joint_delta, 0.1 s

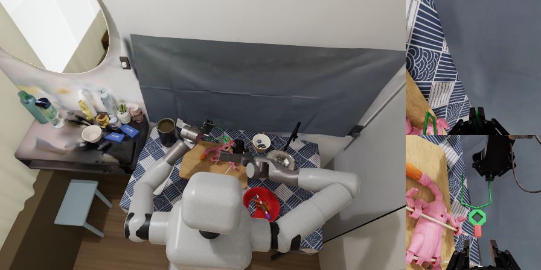R joints 102 55 -126 -125 41 37 -20, 487 -110 181, 79 33 -52, 59 -19 78, 31. L joints -45 13 42 -84 -127 -17 59, 618 16 155, 70 -35 -62, 59 -19 78, 4. Camera -181 10 1243, 56 4 -83, 7 -100 0

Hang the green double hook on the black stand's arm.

R494490499516500492499501 L501499500499500499499496
